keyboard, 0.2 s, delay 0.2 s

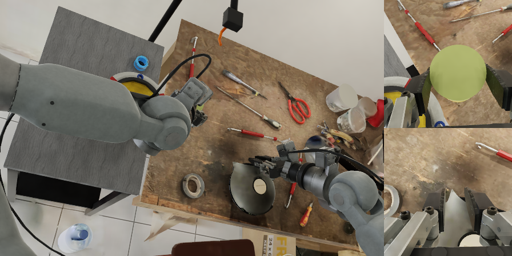R 589 784 270, -20 88 43, 91 0 41, 24. L 370 744 379, 52 70 49, 77 -12 -63, 55. Camera 926, 42 84 35, 90 -44 0

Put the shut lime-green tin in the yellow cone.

R> x1 L> a30 r5 w10 i3 q2 j1 x41
